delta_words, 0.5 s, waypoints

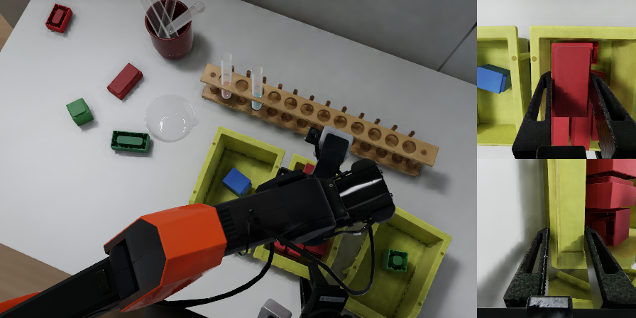R 111 894 66, -14 59 79, 25 -75 61, 27. L 109 821 196, 11 89 44, 93 7 -37, 31. Camera 937, 0 96 28, 100 0 0

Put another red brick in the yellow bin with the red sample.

R right 0 tipaway 0 close 13 L right 1 down 18 cw 1 tipleft 1 close 12
